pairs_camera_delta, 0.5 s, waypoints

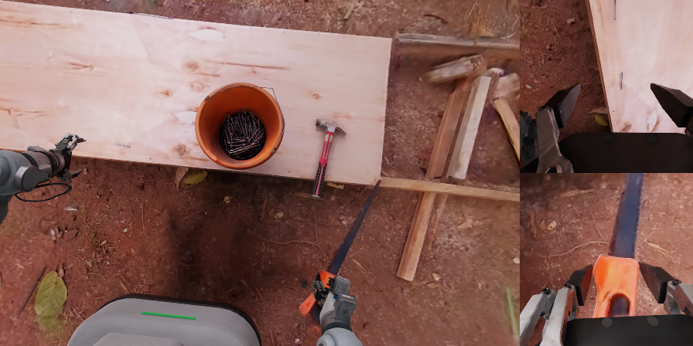R 212 323 1084, 10 -28 96, 96 29 -2, 62. L -521 -51 1031, 6 -17 98, 24 -95 -18, 91. Camera 1166, 0 -7 -100

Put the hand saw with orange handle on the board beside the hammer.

R: position x=+45 y=-157 z=+3 rotation rx=+1.3 ry=+0.6 rz=-4.4 grip=-41 | L: position x=+0 y=+0 z=+0 rotation rx=+0.0 ry=-0.1 rz=+0.0 grip=-1
